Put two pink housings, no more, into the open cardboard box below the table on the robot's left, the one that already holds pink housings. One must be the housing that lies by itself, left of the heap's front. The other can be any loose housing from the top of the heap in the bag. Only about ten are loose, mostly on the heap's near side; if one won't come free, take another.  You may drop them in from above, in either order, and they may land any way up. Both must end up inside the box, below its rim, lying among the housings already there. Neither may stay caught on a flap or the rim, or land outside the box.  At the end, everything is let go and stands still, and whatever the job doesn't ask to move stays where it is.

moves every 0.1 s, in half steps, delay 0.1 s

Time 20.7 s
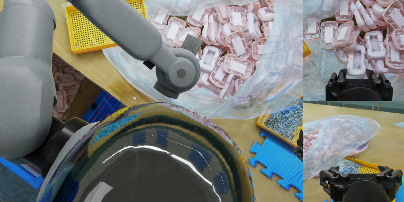C580 R611722273516559579598501479102e540681146 L524752319513596525589500454052e445646352

L440468487e454458503
L440460507
L440462512
L440464515
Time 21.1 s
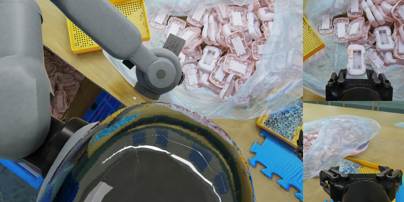C580 R611722273516559579598501479102e540681146 L513746319513596525589500454052e435640351

L438466516498500501490
L435470515
L435474515
L434480513497500499490
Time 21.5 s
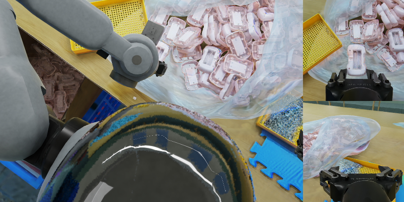C580 R611722273516559579598501479102e540681146 L500740323512596525589500454052e417633346

L432484514
L430490513
L431494510498500501490
L431498508
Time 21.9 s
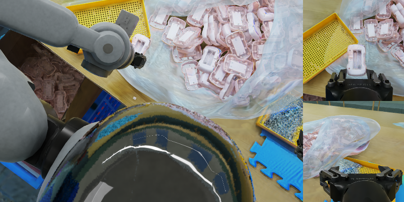C580 R611722273516559579598501479102e540681146 L486738327512596524589500454052e396630333

L432498512
L430498509498498501490
L431498508
L433498507497498499490
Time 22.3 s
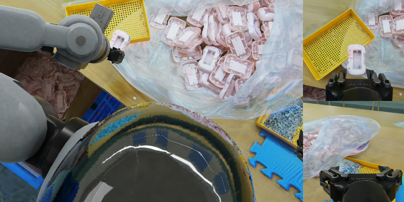C580 R611722273516559579598501479102e540681146 L472738330511597523589501454052e379632314

L431500503
L430498506
L426500506e468486399
L426502502498498501490e478468414
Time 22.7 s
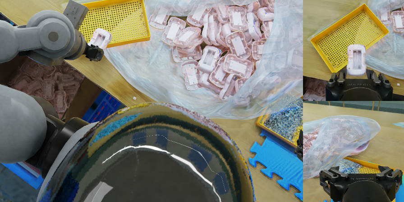C580 R611722273516559579598501479102e540681146 L458738331512597522589499455052e367635290

L420502500
L422502499499498503490
L422502495e500430445
L420502491497498504490
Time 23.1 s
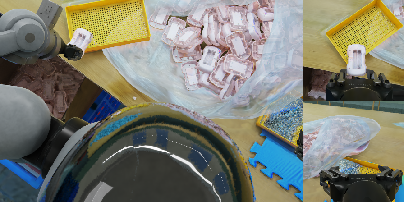C580 R611722273516559579598501479102e540681146 L444738331512597521589499455052e364627273

L420502491
L422502490
L420504487497496504490e515430465
L420504487e520422482
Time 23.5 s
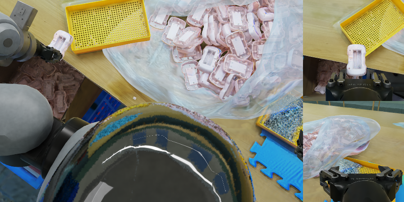C580 R611722273516559579598501479102e540681146 L430738329511597520590499456052e365615263

L418506488
L418512488
L423518487e522440511
L427526487e519444535
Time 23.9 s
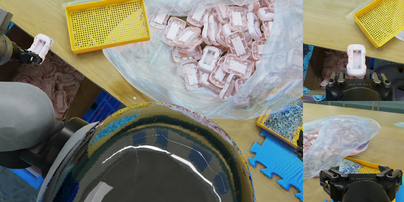C580 R611722273516559579598501479102e540681146 L415740327511597520590499456052e369604259

L424534487
L434546488
L442554490
L454562491e496514555
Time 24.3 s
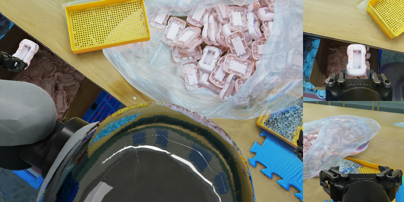C580 R611722273516559579598501479102e540681146 L403747326510597520590500456052e370599265

L459566492e495520562
L468570492
L473570496
L480570497
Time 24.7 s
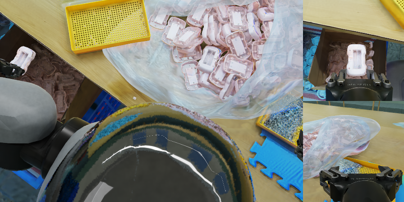C580 R611722273516559579598501479102e540681146 L397761325510597520590500457052e369604276

L482572501
L484572500
L482572501
L482572501e512550568
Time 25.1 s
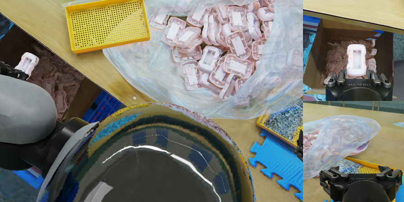C580 R611722273516559579598501479102e540681146 L395775325510597520590499457052e369614288

L482572501e516552571
L480572497
L478572498
L480566497
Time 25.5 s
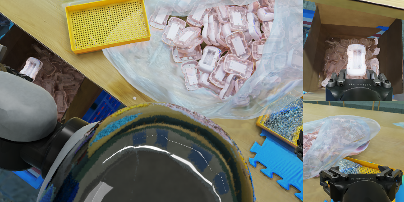C580 R611722273516559579598501479102e540681146 L394790325510597520590499457052e371625301

L483556498
L483544498
L487524498
L489520497
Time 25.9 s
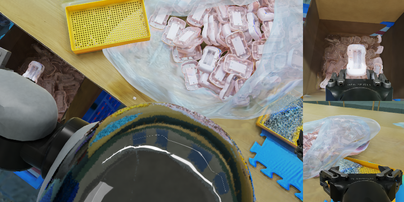C580 R611722273516559579598501479102e540681146 L392800325510597520590500457052e375635308

L491522496
L494524497
L492518498
L494514497
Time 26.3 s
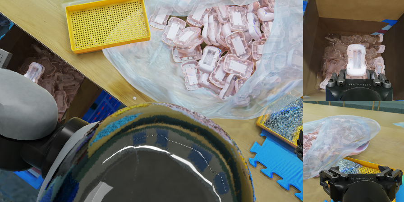C580 R611722273516559579598501479102e540681146 L391804325510597520590500457052e377638311

L495514496
L495514496
L495512496
L494512497
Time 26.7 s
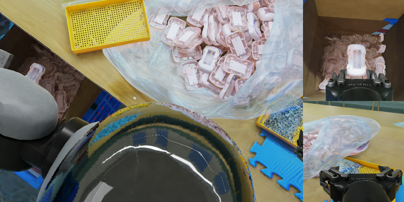C580 R611722273516559579598501479102e540681146 L391807325510597520590500457052e378641312

L495508496
L496502497
L495500496
L495500496
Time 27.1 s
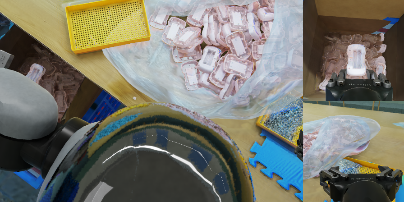C580 R611722273516559579598501479102e540681146 L390808325510597520590500457052e378642313

L495500496
L498500496
hold
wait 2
L499500498500500500522
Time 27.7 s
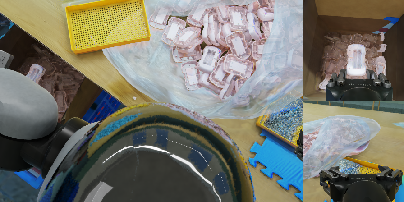C580 R611722273516559579598501479102e540681146 L390808325510598520590500457052e378642313

L499500498500500500522
L500500500500500500519
L500500500500500500506
hold
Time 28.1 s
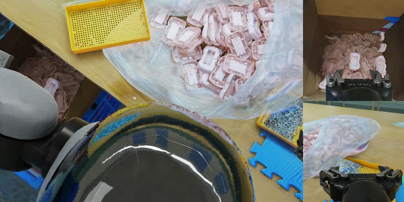C580 R611722273516559579598501479102e540681146 L390808325509598520590500457072e378642313

hold
hold
L500474500
L500450500
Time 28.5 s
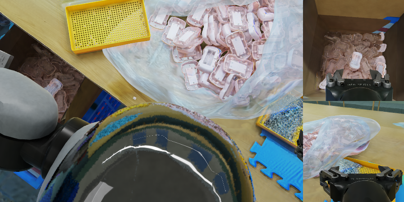C580 R611722273516559579598501479102e540681146 L390807325509598520590500456072e378640312

L504416503
L514398501
L515398503
L521410500
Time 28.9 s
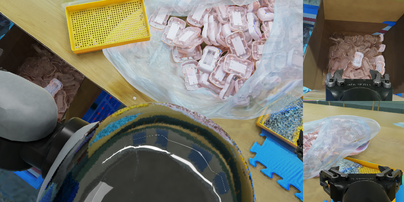C580 R611722273516559579598501479102e540681146 L387790325508598520590501457072e372627302

L520448503
L514484501e502486499
L513500502e505498513
L508502498
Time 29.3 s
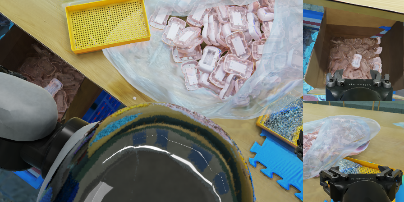C580 R611722273516559579598501479102e540681146 L389781325509598520590501457072e370618295

L506500499
L506500499
L506500499
L504500500
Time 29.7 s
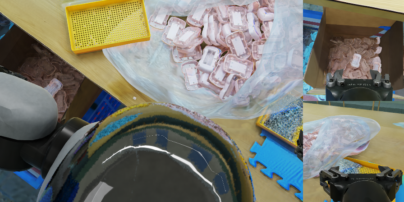C580 R611722273516559579598501479102e540681146 L389781325509598520590500457072e370618295

hold
hold
hold
hold
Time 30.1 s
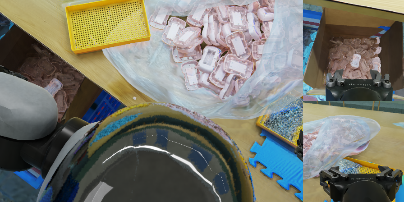C580 R611722273516559579598501479102e540681146 L390781325509598520590500457072e370618296

hold
hold
hold
hold
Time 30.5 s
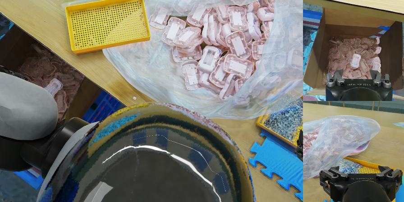C580 R611722273516559579598501479102e540681146 L390781325509598520590500457072e370618296

hold
hold
hold
hold
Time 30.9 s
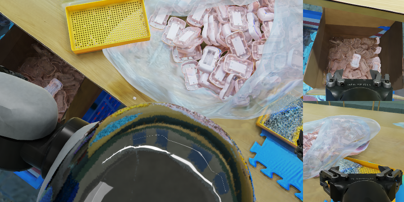C580 R611722273516559579598501479102e540681146 L390781325509598520590500457072e370618296

hold
hold
hold
hold
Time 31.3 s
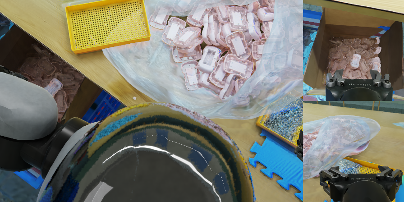C580 R611722273516559579598501479102e540681146 L390781325509598520590500457072e370618296

done
